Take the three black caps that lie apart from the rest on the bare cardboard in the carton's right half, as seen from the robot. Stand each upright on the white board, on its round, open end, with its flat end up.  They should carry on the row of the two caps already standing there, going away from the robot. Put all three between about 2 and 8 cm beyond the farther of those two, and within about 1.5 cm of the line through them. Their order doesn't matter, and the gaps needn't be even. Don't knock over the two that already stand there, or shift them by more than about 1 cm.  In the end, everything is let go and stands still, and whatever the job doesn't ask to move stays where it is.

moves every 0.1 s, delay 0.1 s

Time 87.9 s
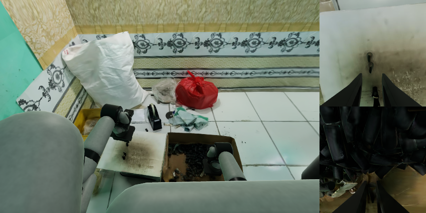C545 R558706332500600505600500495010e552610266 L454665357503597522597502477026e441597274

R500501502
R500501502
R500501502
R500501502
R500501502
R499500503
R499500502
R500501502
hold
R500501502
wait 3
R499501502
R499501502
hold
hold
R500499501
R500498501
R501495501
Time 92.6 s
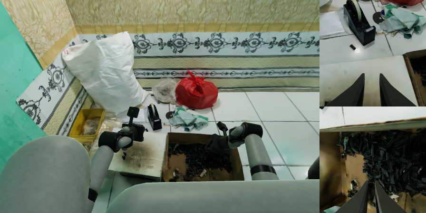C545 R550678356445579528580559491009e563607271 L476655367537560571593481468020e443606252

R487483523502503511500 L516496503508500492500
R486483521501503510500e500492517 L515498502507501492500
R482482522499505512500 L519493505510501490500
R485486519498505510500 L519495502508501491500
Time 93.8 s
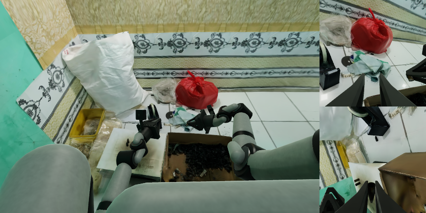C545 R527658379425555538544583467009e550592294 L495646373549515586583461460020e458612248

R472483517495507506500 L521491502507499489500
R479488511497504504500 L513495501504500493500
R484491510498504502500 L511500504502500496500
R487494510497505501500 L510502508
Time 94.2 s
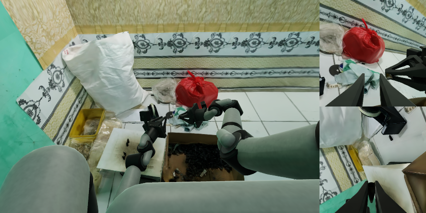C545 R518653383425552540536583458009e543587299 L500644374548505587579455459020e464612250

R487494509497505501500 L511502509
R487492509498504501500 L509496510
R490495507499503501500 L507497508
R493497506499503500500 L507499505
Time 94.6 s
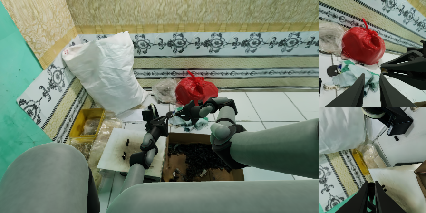C545 R514650386426552542532583454009e539584300 L503646378548505588579454459020e466612253

R494498504498503500500 L507499504
R493497504 L507499504
R494497506499502500500 L507499505
R495498505 L507498504
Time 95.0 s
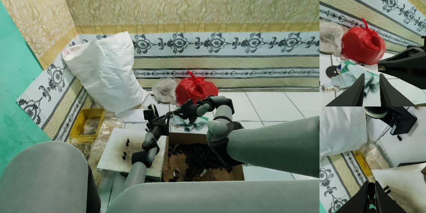C545 R512649387427553543531582451009e537582301 L504647379548505588579454459020e467612255

R497500502 L505497502
R499501502 L504497501
R500502501 L503498500
R501502501 L503498500
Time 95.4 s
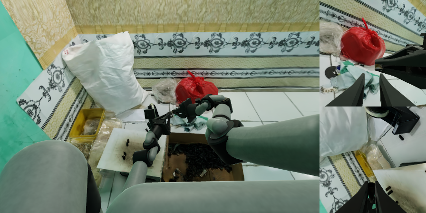C545 R511648387426553542530582451009e536581301 L505647380548505588579454459020e468612256

R501502501 L503498500
R500502501 L503499500
L502500500
hold
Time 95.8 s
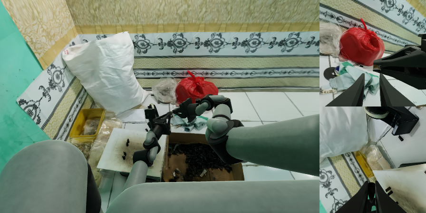C545 R511648387427553543530582451009e536581301 L505646380549504587579454458020e468612256

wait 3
L503500502
L505500504
L506499505
L504499504500500500500
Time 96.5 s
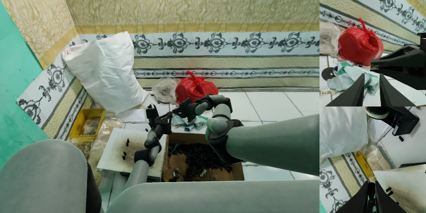C545 R511648388427553543530582451009e536581302 L507646381549504587578454458019e469612257

L503501504
L502502505
L501501504
L499500503
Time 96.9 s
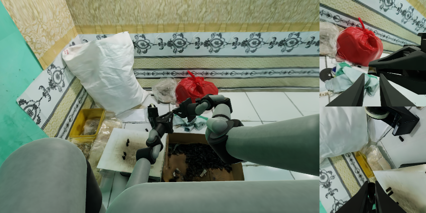C545 R511648388427553543530582451009e536581302 L509646382550504587578454457019e470611259

hold
L498502500
L498501500
hold
L498501500
hold
L499502500
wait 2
L500502503
L500503506
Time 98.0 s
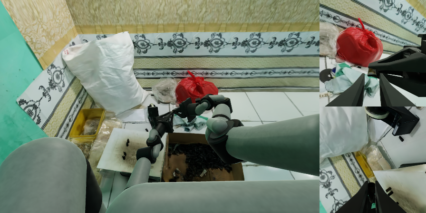C545 R511648388427553543530582451009e536581302 L509646382550504587578454457019e470611259

L500502505
L501499505
L504500505
L503501505
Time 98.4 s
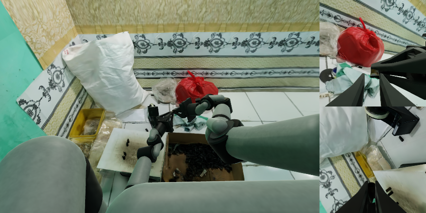C545 R511648388427553543530582451009e536581302 L509647384549504587578454458019e470611261

L502499504
L500499503
hold
L501500501500500500486
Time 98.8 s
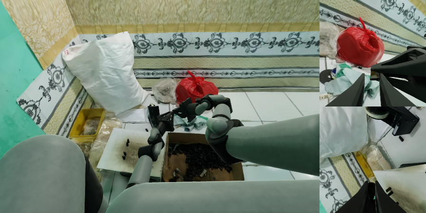C545 R511648388427553543530582451009e536581302 L510647385549504587578454458019e471610262

L501500501500500500486
hold
hold
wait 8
R500501500500501501517
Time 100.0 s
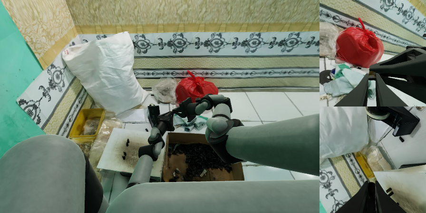C545 R511648388427553544530582451009e536581302 L510647385549504587578454458009e471610263

R500501500500501501517
R499501499500500500510
R499500500
hold
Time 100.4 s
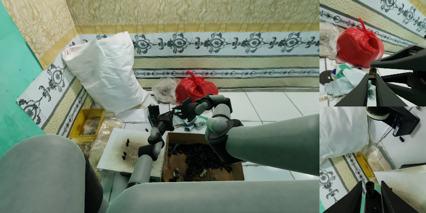C545 R511648388427553544530582451025e535581301 L510647385549504587578454458009e471611262

hold
R508495495 L494498491
R516489490 L487495482
R521488489 L477502478493499502491
R518491487 L473515475484498504491
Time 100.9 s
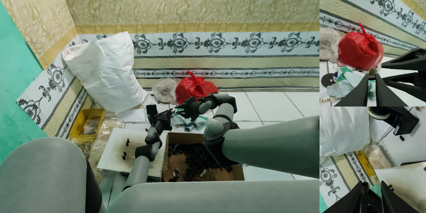C545 R516643385427552544530582451025e533582300 L504644381548507588579454460009e468611257

R511495490 L480511483488498503491
R512494491 L478508485489498503491
R514491490 L473511482485499505491
R512494494 L479507487490500504491
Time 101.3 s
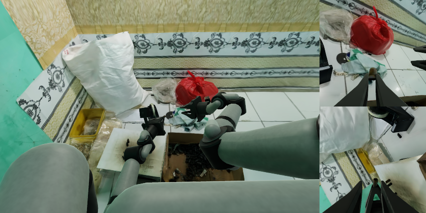C545 R522639381427553543530582451025e531583298 L495648374545527585583452472009e461611250

R509497494 L480508488489500505491
R511495492 L477511483484501506491
R513490493 L469506483483502509491
R510487495 L469501485484503510491
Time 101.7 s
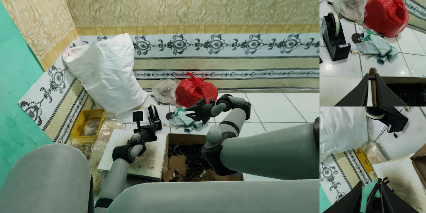C546 R530640376428553544529582450025e537585293 L489657364542549577587455481009e459609246

R504494496 L475500488486504510491
R501497498 L474502487486504511491
L475503488486504511491
L475504489486504512491
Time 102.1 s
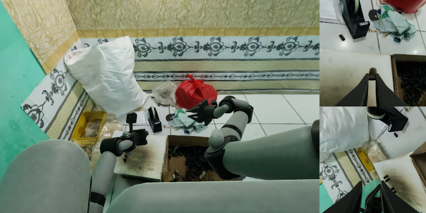C545 R535640378428553544530581450025e542585295 L482661361536570562593465485009e455605251

L476504490487505512491
L476504491488505512491
L477506491487505513491e493492517
L480507490487505514491e495492518
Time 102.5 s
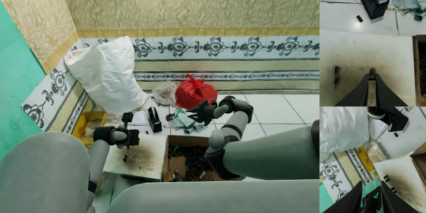C545 R535640378427553544530582450025e542585295 L471663356524586544597480485009e450602258

L483505491488505513491
L483504492489506513491
L477505493489505515491
L479505493489504515491
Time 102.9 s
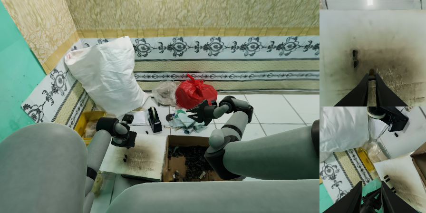C545 R535640378427553544530582451025e542585295 L464667352510596527598496480009e449598265

L488501496493503509491
L496504500498502503491
L500508500
L501510499
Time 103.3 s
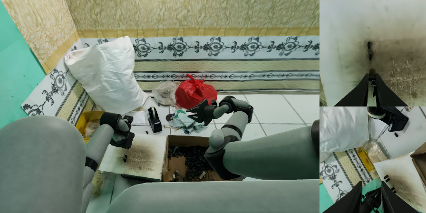C545 R535640378427553544530582451025e542585295 L461668352502598522597503478009e448596269

L502508499
L503508499
L503507499
L504507499
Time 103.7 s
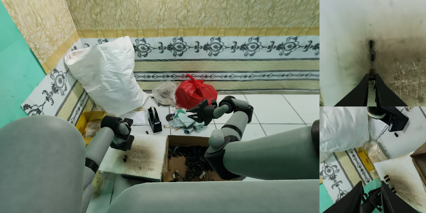C545 R535640378427553544530582451025e542585295 L460672351501598521597504478009e448596269

L505505500
L505502500
L504500501
L504499501
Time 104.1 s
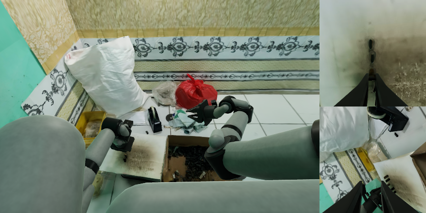C545 R535640378427553544530582451025e542585295 L460674351501598521597504478009e448596269

L504499501
L504499501
L504499500
L503500500
L502499500
hold
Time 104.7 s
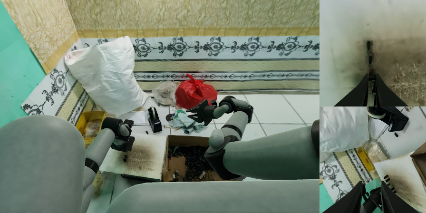C545 R535640378427553544530582451025e542585295 L461674351502598521597503477009e448596269

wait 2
L500502500
L499505500
L499505500
L500504500
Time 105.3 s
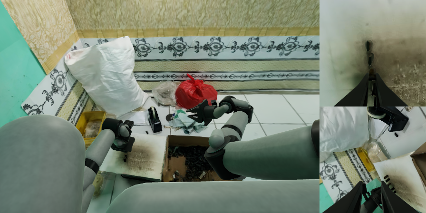C545 R535640378427553544530582451025e542585295 L460676350502598520597502477009e448596270

L500503501
L500503501
L499503501
hold
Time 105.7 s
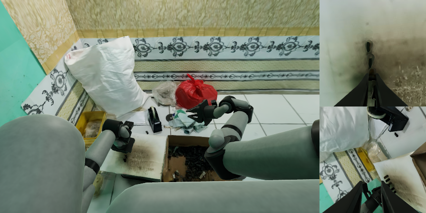C545 R535640378427553544530582451025e542585295 L460676351503598521597502477009e448596270

hold
hold
hold
L500500499500499500519
L500500499500499500519
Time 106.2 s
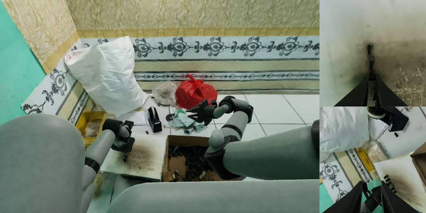C545 R535640378427553544530582451025e542585295 L460677352503598521597502477012e449595270

L500500499500500500515
hold
L498498501
L499498501
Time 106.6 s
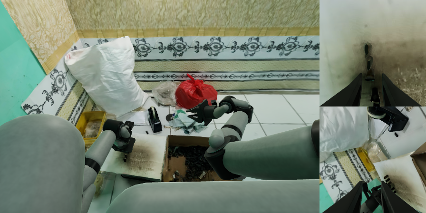C545 R535640378427553544530582451025e542585295 L461677351503598521597502477026e449596270

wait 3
L500492500
L500485500
L499476501
L497472501
L495482498502506499540
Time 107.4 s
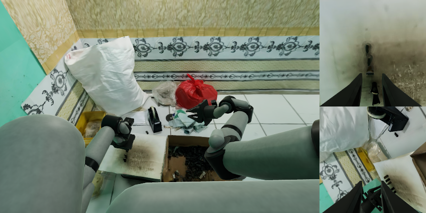C545 R535640378427553544530582451025e542585295 L461668353503598522597502477026e445594269

L492492495504513497540
L489498491504516495538
L487496493504516496519
L490495494505516496508
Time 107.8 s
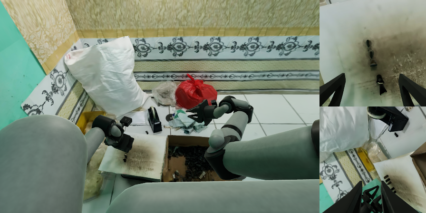C545 R535640378427553544530582451025e542585295 L458667350514595526591498458078e435588265

L491495495505516496500
L490495495505516496500
L490497493504515497500
L492497493504514497500
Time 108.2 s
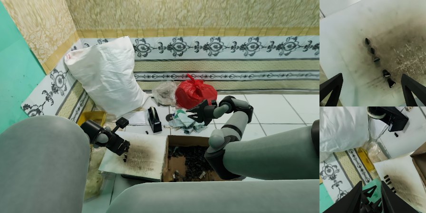C545 R535640378427553544530582451025e542585295 L455664350526592530579498439078e426580262

L494498492503513497500
L495499491502512497500
L495499493502512497500
L494499494502511497500
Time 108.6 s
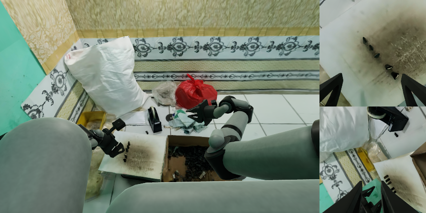C545 R535640378427553544530582451025e542585295 L454662349537588530566498425078e422574260

L493500494502509498500
L494500494502508498500
L494499495502507498500
L494499496501507498500
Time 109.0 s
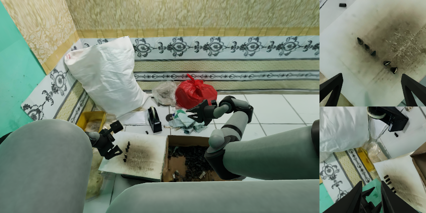C545 R535640378427553544530582451025e542585295 L452662347543585529556499417078e420572259

L495499496501507498500
L495499497501506499500
L494499497501506499500
L496499497501503499500
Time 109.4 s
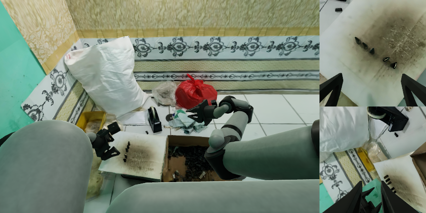C545 R535640378427553544530582451025e542585295 L451662346548584526548500412078e419571258

L497500498
hold
hold
hold
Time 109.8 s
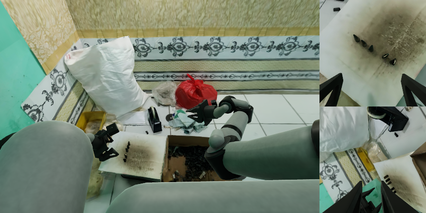C545 R535640378427553544530582451025e542585295 L450662345548584526548500412078e419571258

hold
hold
hold
hold
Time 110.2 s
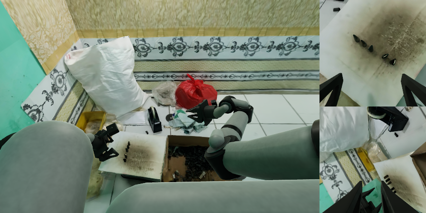C545 R535640378427553544530582451025e542585295 L450662345548584526548500412078e419571258

hold
hold
hold
hold
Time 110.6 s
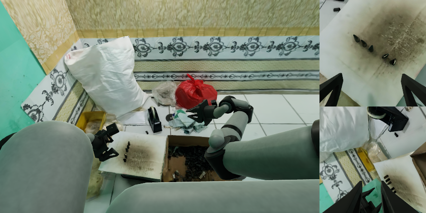C545 R535640378427553544530582451025e542585295 L450662345548584526548500412078e419571258

hold
hold
hold
hold
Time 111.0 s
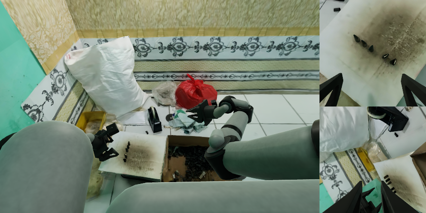C545 R535640378427553544530582451025e542585295 L450662345548584526548500412078e419571258

done
